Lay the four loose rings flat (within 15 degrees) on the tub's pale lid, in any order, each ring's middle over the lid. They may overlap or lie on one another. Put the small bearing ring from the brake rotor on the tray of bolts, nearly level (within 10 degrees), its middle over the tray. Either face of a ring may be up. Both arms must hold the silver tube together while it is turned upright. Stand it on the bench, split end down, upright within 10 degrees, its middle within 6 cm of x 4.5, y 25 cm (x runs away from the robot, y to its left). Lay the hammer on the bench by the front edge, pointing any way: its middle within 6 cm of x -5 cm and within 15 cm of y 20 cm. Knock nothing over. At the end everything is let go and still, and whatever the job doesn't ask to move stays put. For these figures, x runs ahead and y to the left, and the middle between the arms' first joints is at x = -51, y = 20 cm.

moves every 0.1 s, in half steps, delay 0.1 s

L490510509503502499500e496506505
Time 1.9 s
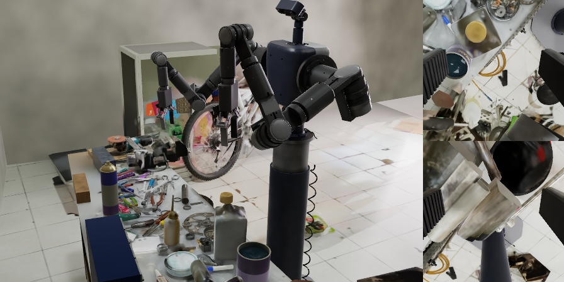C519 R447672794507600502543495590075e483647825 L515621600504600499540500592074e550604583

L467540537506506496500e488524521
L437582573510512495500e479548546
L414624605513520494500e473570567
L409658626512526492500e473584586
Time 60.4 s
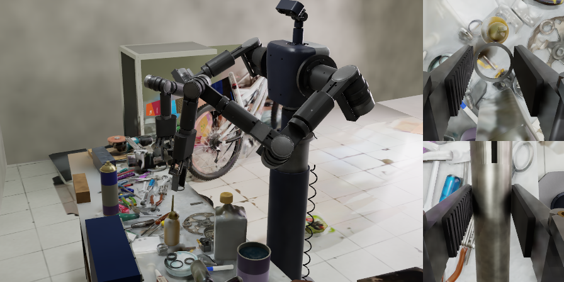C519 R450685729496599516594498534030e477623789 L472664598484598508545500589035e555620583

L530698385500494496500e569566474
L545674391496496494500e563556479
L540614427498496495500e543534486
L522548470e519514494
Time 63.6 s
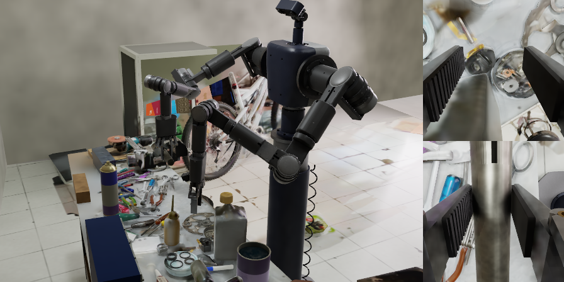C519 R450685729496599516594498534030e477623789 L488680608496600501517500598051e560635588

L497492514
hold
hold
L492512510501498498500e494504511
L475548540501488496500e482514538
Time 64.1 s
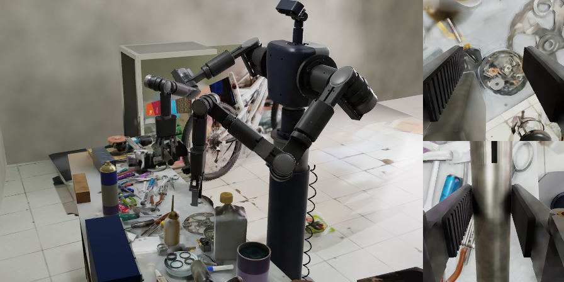C519 R450685729496599516594498534030e477623789 L487680610496600501517500599051e557636594

L460588575501480492500e470526570
L461614601500478487500e463530595
L469614606498478489500e467528601
L479598597497484490500e473522590
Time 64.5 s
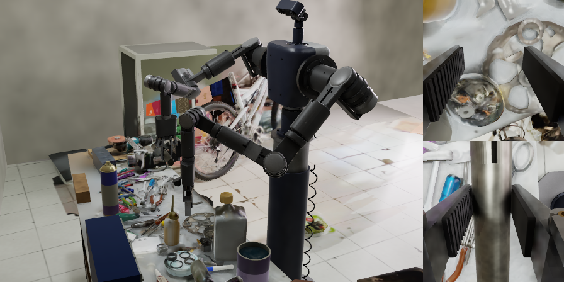C519 R450685729496599516594498534030e477623789 L479697624501600500501500600051e552639605

L491564569498492493500e483512562
L499524532e492504527
L501504509
hold
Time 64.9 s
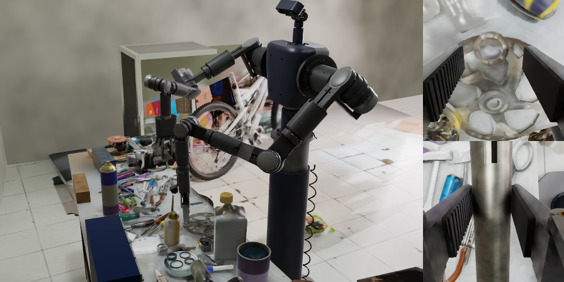C519 R450685729496599516594498534030e477623789 L477708636505600499496501600051e549642616

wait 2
L499506497
L499512497498498499500
L501514498
L500514500
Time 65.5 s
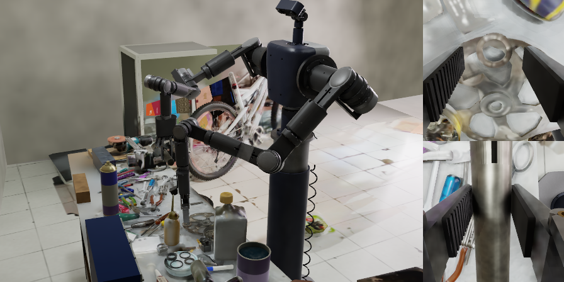C519 R450685729496599516594498534030e477623789 L477710635505600498494502600051e549642616

L500508500e503496486
L502508501e501496485
L500510494
L501510498
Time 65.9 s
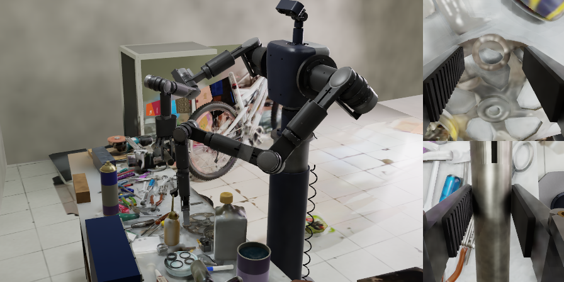C519 R450685729496599516594498534030e477623789 L477712636505600498495502600051e549642615

L500508500
L500508500
L500508500
L502506501e502496488
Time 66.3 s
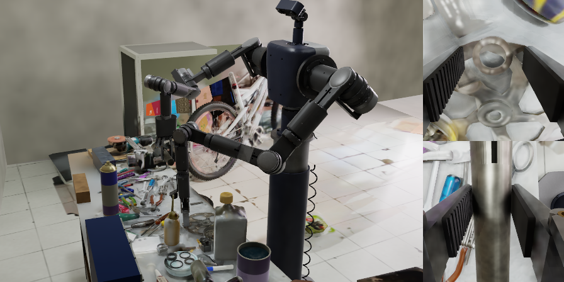C519 R450685729496599516594498534030e477623789 L477713636505600498494502600051e549642615

L502506501e501496485
L500504496
L499504497
L500504500
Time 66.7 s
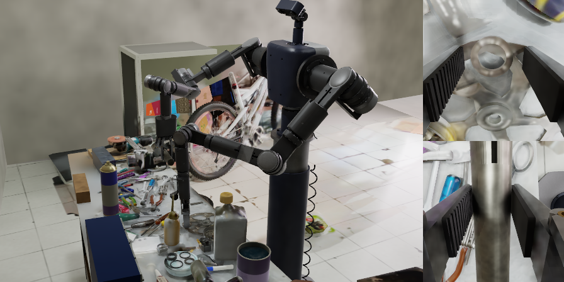C519 R450685729496599516594498534030e477623789 L477715636505600498494502600051e549641614

L500504500
L500506500
hold
L500504500
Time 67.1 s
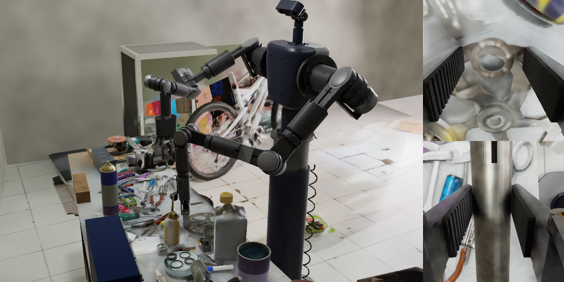C519 R450685729496599516594498534030e477623789 L477715636505600498495502600052e550641614

L500500500
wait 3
L500498500502500501495
L500494500504500501495
L501496498502500501492
L501498498500500500492
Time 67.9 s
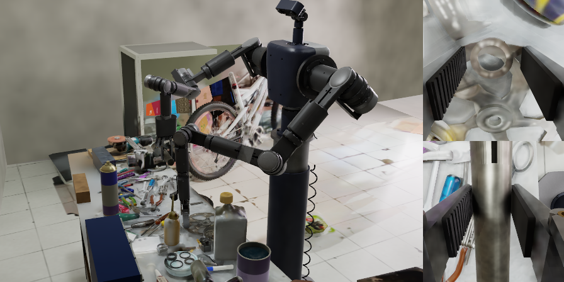C519 R450685729496599516594498534030e477623789 L477715636504600499495501600047e550641613

L500498500500500500492
L500500500500500500492
L500500500500500500492
L500500500500500500492
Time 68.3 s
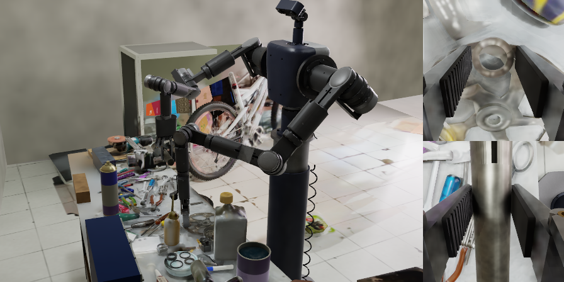C519 R450685729496599516594498534030e477623789 L477714636504600500495501600038e550641613

L500500500500500500492
L500500500500500500495
L500500500500500500495
L502474501500500500506
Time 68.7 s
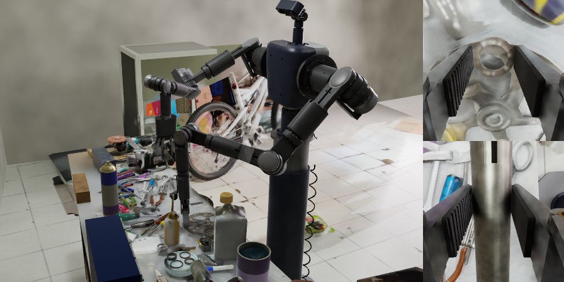C519 R450685729496599516594498534030e477623789 L477714636504600499495501600036e549641613

L500448500
L496462500
L496488500
hold
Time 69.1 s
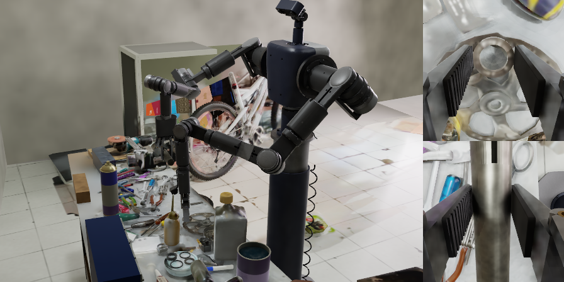C519 R450685729496599516594498534030e477623789 L477708635504600499495501600036e549640612

hold
L501498498500504500500e501500496
L507498492502512501500e509504488
L518500481502520501500e519512477
L527502472502530501500e527516467
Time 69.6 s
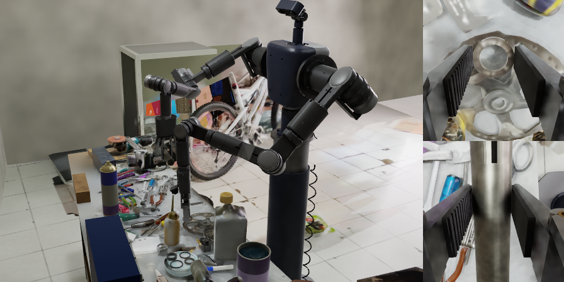C519 R450685729496599516594498534030e477623789 L478708634504600499501501600036e550640611

L534502466504538501500e536520460
L542500460503544503500e543522454
L548498458501546503500e548520450
L555498456501550503500e551518448
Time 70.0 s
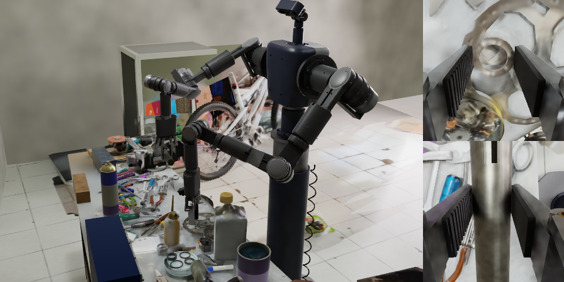C519 R450685729496599516594498534030e477623789 L487708627502600501536498593036e559645601

L556496459501550503500e553516449
L558496459499550502500e554514452
L554494463499548502500e550510457
L552494468499542502500e546508462
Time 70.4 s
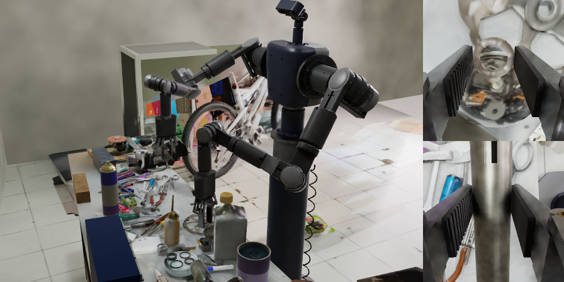C519 R450685729496599516594498534030e477623789 L497706620501600501566499576036e567647593

L544494474497534501500e537504469
L535496481497526501500e528502476
L519496488500516500500e518500485
L508498495500506500500e507500494
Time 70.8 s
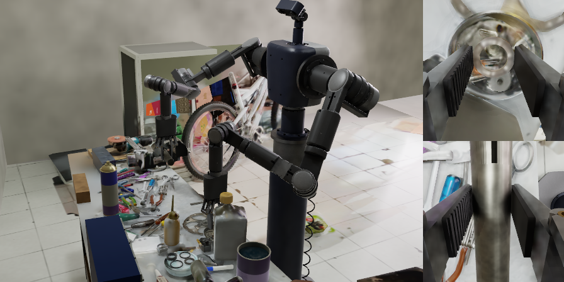C519 R450685729496599516594498534030e477623789 L504705615500600500581500559036e574648587

hold
hold
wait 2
L503506499
L504510495
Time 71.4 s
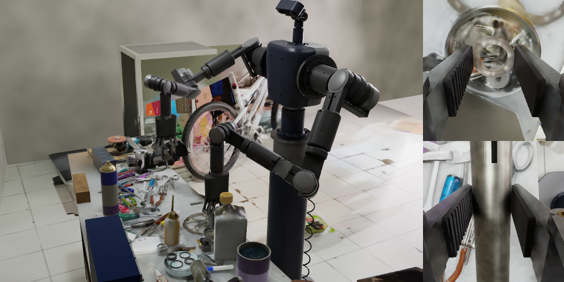C519 R450685729496599516594498534030e477623789 L505705615500600500582500557036e575648587

L503514497
L503514499
L502510501
L500508500
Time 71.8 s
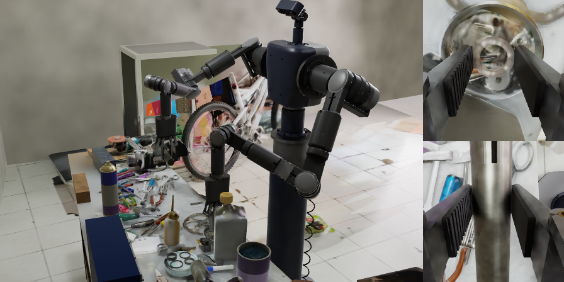C519 R450685729496599516594498534030e477623789 L506707615500600500582500557036e577649586

L500510500
L500510500
L502508501
L502504501
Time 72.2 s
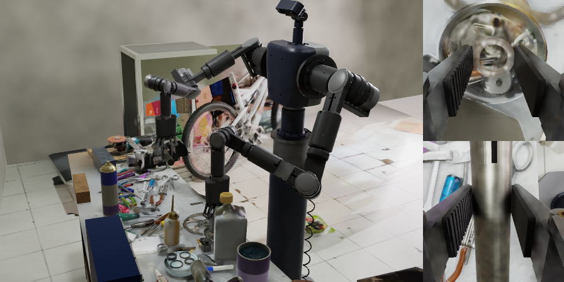C519 R450685729496599516594498534030e477623789 L506709615500600500582500557036e577650587

L500504500
L500504500
L500506500
L500506500
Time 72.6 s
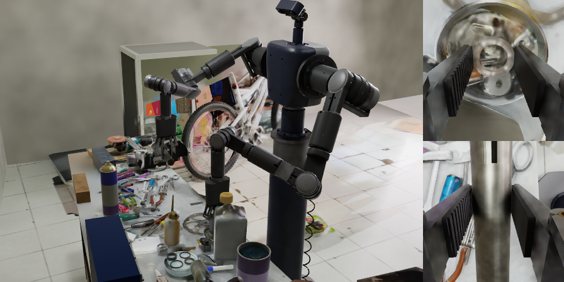C519 R450685729496599516594498534030e477623789 L506710615500600500582500557036e577650587

L500504500
L500506500
L500500500
L500500500
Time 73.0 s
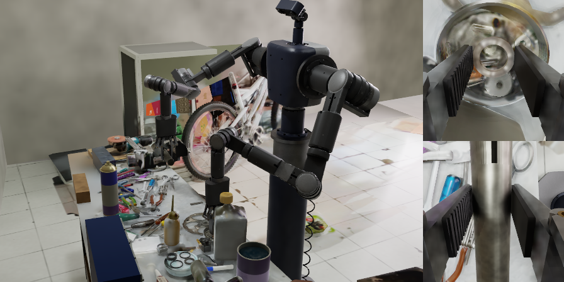C519 R450685729496599516594498534030e477623789 L506710615500600500582500557036e577650587

hold
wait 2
L499500502
L500500500501500498514
L500500500500500500513
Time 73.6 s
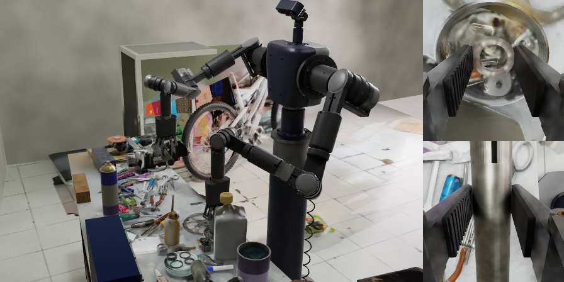C519 R450685729496599516594498534030e477623789 L506710614500600500582500557039e577650587

L498500499500502500510
hold
hold
hold
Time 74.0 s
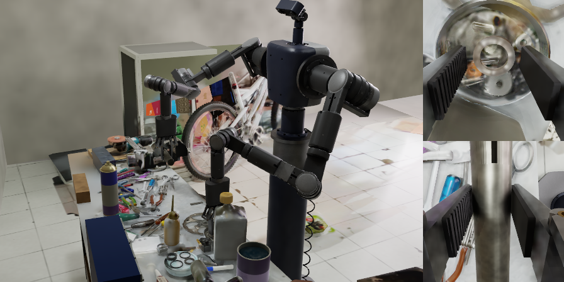C519 R450685729496599516594498534030e477623789 L506710614500600500582500557047e577650587

hold
L500480500
L500460500
L479446535513490500509
L460442568526480499509
L451438580528478500507
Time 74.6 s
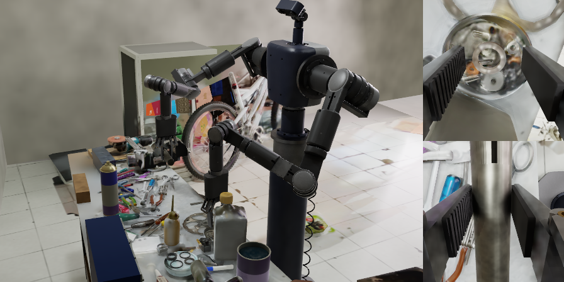C519 R450685729496599516594498534030e477623789 L503701621501600509578493562053e572648589

L452438583528478500500
L454438585530478498500
L455440581530480498500
L471462549517490500500
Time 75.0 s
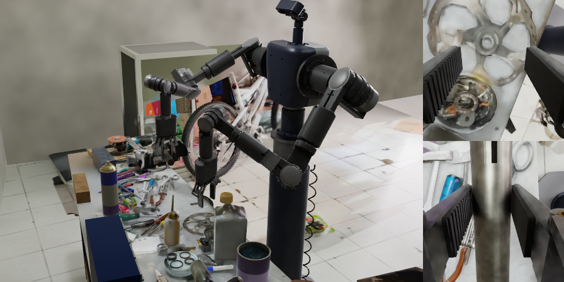C519 R450685729496599516594498534030e477623789 L495690636500596528567480571054e565646596

L490490511
hold
hold
hold
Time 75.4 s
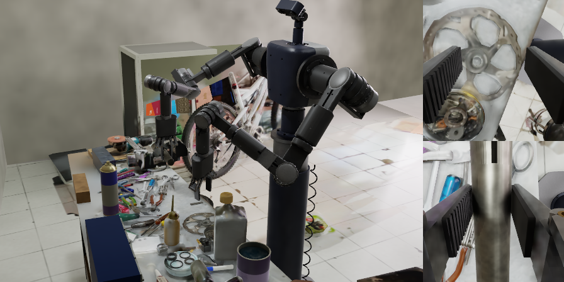C519 R450685729496599516594498534030e477623788 L493687640499595532565476572055e562646599

hold
R502502488e502496490
R506510455499500497500e511488464
R515518418e523476432
R527522399e534468413
R532522401e541466413
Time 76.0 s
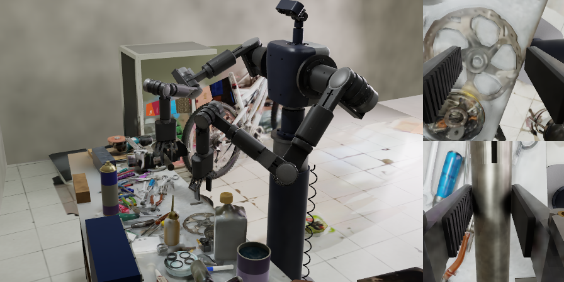C519 R452688718497599515594497533030e480620780 L493687640499595532566476572055e562646599

R532520420e538468427
R525512450e526478454
R514504480e511492483
R504500495
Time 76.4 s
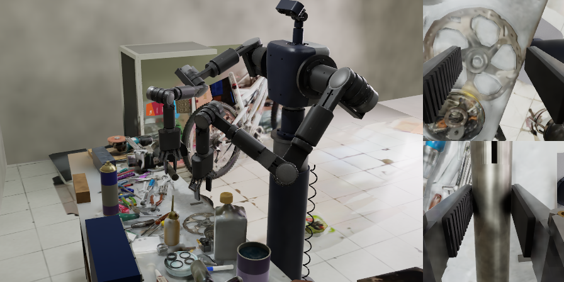C519 R457692704498599515594497534030e486614767 L493687640499595532566476572055e562646599

hold
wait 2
L500504513504498501500e506506502
L496512545516496502500e513520511
L494524585532492501500e524536522
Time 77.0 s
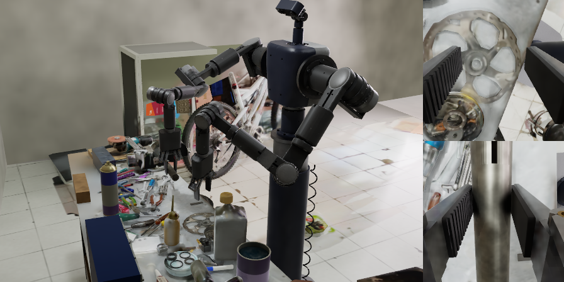C519 R457692704498599515594497534030e486614767 L492688644498593537565473571055e564648600

L494528621545486500500e535552532
L492524642556480497500e548562543
L485510650566472495500e558568551
L478498645574464491500e570572560
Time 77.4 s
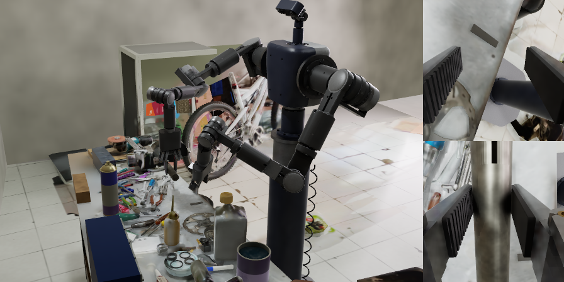C519 R457692704498599515594497534030e486614767 L488690669491575565557450565055e571657606

L467486624574458489500e576568564
L462482591572452484500e584564567
L456482556572448480500e588556569
L454494519566448477500e586546566
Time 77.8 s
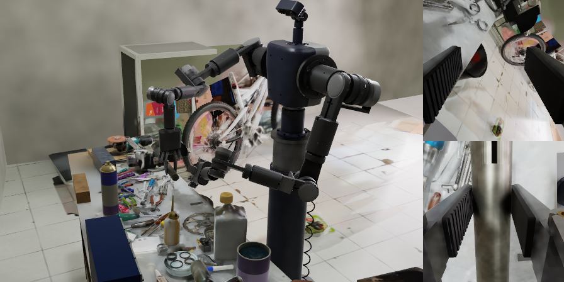C519 R457692704498599515594497534030e486614767 L479685692468532589533416542055e586670619

L455512490558448477500e583538563
L462524469550450476500e578530559
L476532461538460478500e565520550
L486532463530470483500e550512538
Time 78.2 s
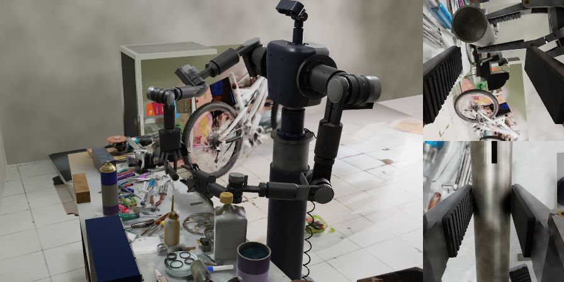C519 R457692704497599515594497534030e486614767 L469686689438505578507401511055e602678630

L495524479517482489500e530506522
L501512492507492494500e514504509
L503504499
hold
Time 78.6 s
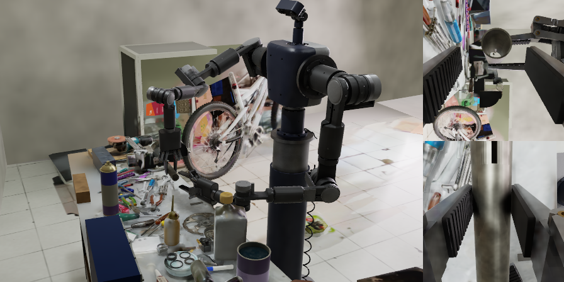C519 R457692704497599515594497534030e486614767 L468690684430501571499400501055e608679635

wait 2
L493498506
L489498513
L486496514
L486496514e487498483
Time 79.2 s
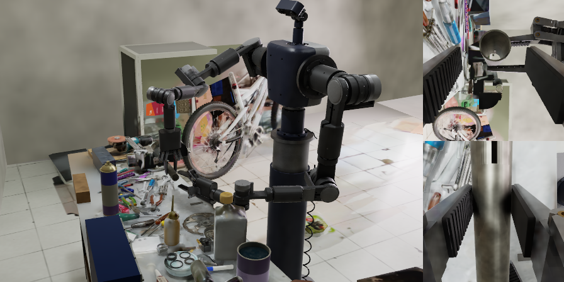C519 R457692704497599515594497534030e486614767 L466690686429501571499400501055e607679635

L490496511e489498477
L492500510
L487500512
L486498514
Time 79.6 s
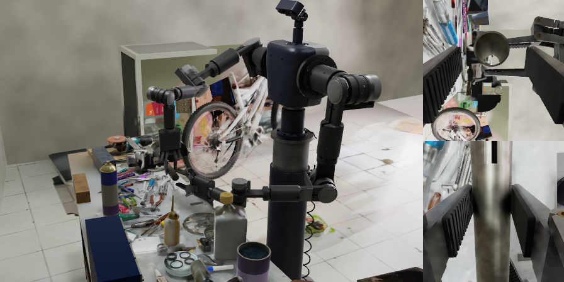C519 R457692704497599515594497534030e486614767 L464689688429501571499400500055e605679633

L486498516e485496488
L486498516e485496484
L487502512
L487500512
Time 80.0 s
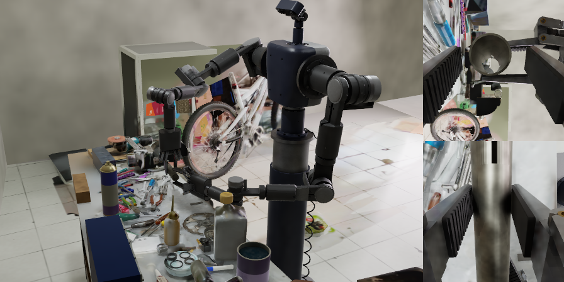C519 R457692704497599515594497534030e486614767 L460689691429501571499400501055e602678633

L490498511
L495498507499500502495
L497500501499500502495e497498486
L498500499500500500495e497498486
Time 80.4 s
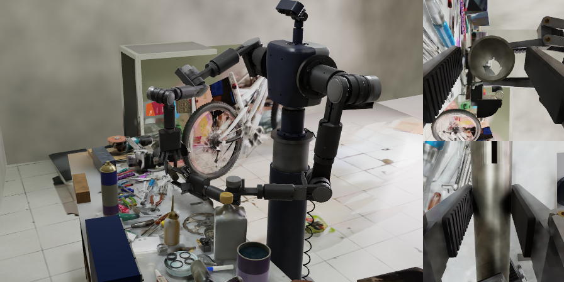C519 R457692704497599515594497534030e486614767 L459689693429500571500400501052e600678633

L501502498500502500490
L500500500500500500495
L500500500500500500490
L501498503500500500490
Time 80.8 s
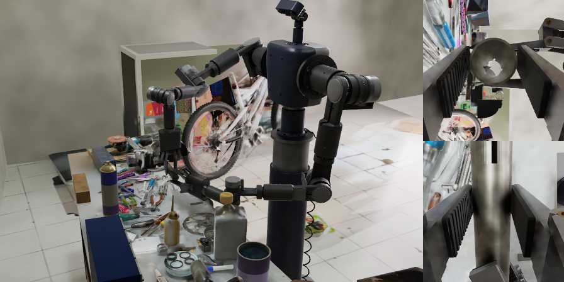C519 R457692704497599515594497534030e486614767 L459689693429501571500400501041e600678631

L500500500500500500495
L502500501500502500490
L498500499500500500490
L500500500500500500490
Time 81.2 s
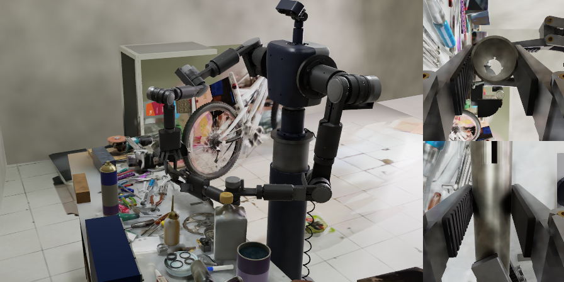C519 R457691704497599515594497534030e486614767 L459690693430501571500400501031e600678631

L500500500500500500495
L500500500500500500495
R502500494493502502500 L500498496492502499495
R502502488484504503500 L500496489485506501505
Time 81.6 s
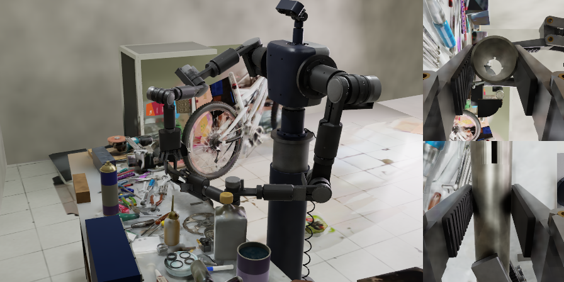C519 R457691704497599515594498534030e486615768 L459689693430502571500400502030e600677630

R500504487477508500500e475536557 L503494486478508501500
R502506488475510499500e474540565 L500492483472508500500
R498504493480506501500 L500492487478508502500
R500506489478508501500 L500492487478508502500
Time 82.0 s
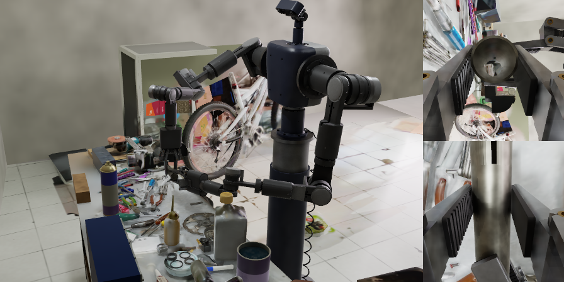C519 R457692701496600499596504528030e482622778 L459688690433513573500402517030e597675621

R502506484472508500500 L501492485472510500500
R502506490478508501500 L502492488478508501500e478480456
R502508494481508499500 L499492487478508501500
R504506484475508499500 L500494487474510501500
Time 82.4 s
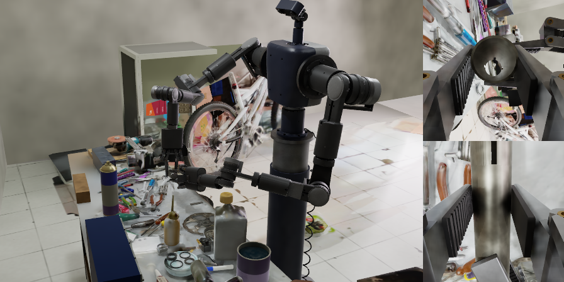C519 R458692697496598482597508522030e481630788 L459687687437525574502406534030e593672613

R502504488479506499500 L501492492478508501500
R503508492481506499500 L500494489478506501500
R501506485474508501500 L500494489474508501500
R502506490478508501500 L501494492478508501500
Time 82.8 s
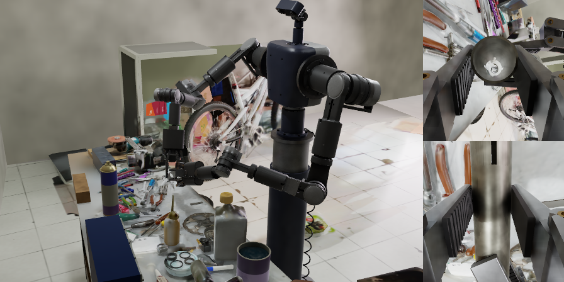C519 R459693693494593463598512514030e483640798 L459686684442540571505415552030e587667606

R503508491481508499500 L501494492478508501500
R505508487477508500500 L500496489474508501500
R504506489478506501500e538552529 L500496494478508501500
R505512493479506499500e546554526 L500494494480508501500
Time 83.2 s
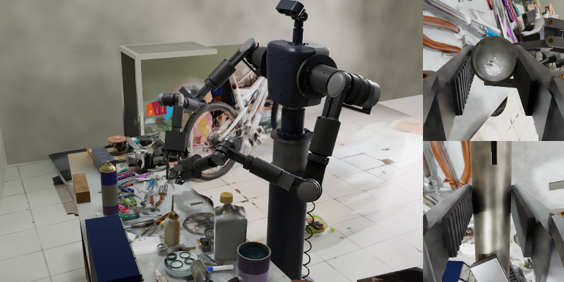C519 R459694690491587451599514507030e487647805 L459685682445550567507423563030e582663603

R506508483475508499500 L499496491474510501500
R505508487479508499500 L500496494478508501500
R504510489479508499500 L500496494478508501500
R505508487477508500500 L500498494476508502500
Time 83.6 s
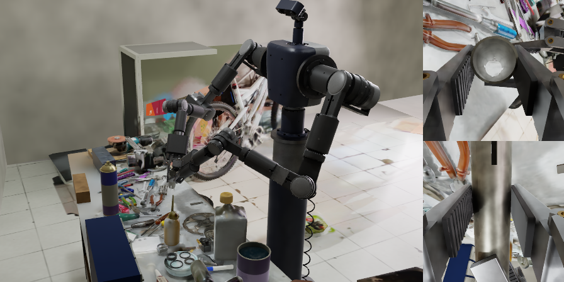C519 R460695686488577437599514499030e496657811 L459685680449561561511435575030e575658601

R505512491479506499500e551540523 L500496496478508501500
R504512489479508499500e554540520 L501500496478508501500e467470490
R506510485477510498500 L500498494476508502500
R507510488479508499500 L502500494477508500500
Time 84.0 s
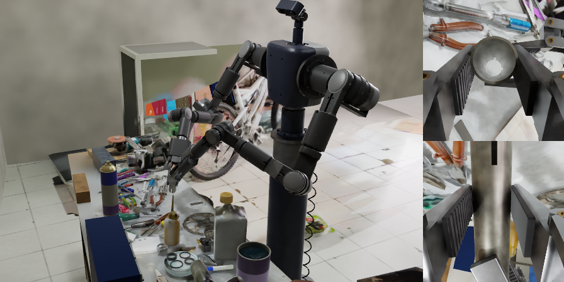C519 R461697682484564425599513490030e507666817 L460686678452572551517450585030e568652599

R506512489479506499500 L501500496478508501500
R507512488477508498500 L501502496477508500500
R504512489479508499500 L501502496478508501500
R508516490481506499500 L499500497480508501500
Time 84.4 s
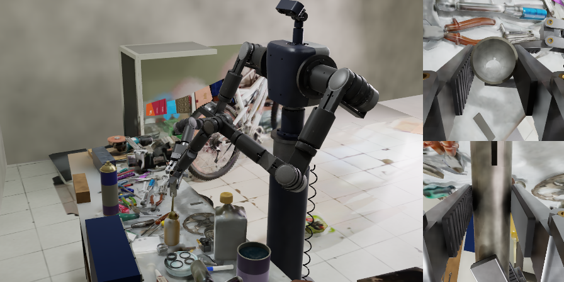C519 R461698679480550416598511483030e516671821 L460686677455579541522465591030e562648600

R504512489481506499500 L501502498481508499500e480500531
R505514491484506498500 L501500498483506500500e484508537
R505512493485506499500 L502500507487506501500
R505508491488504498500 L501504503487504500500
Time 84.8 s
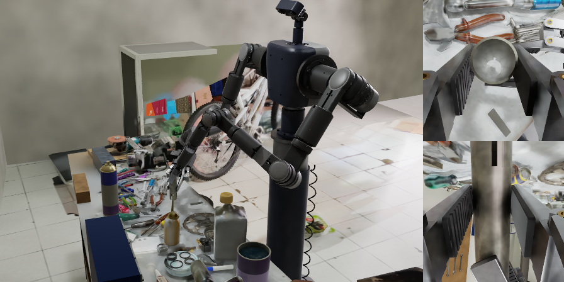C519 R461699677475538411597509477030e522673823 L460687676456584532526478594030e558647605

R505510493490504498500 L503504499487504500500
R503506492487504500500 L501502498489504500500e493510530
R505508493490504498500 L502502501490504498500e497518537
R502506494492504499500 L502506505492504499500
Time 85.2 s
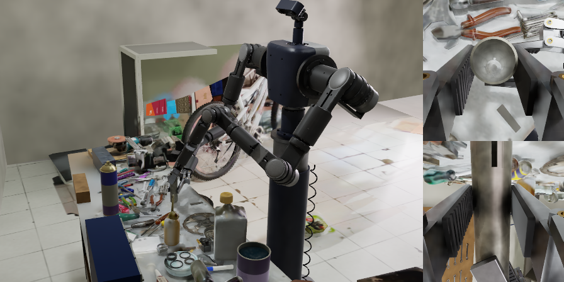C519 R462699675473530409596506474030e525674824 L461687675458587526529486595030e556646608

R502506494492502499500 L501502503493504502500
R504506495 L502502501494502500500
R504506495496502500500 L502502501494502500500e498512527
R502502494493502502500 L500502500494502500500e502516530
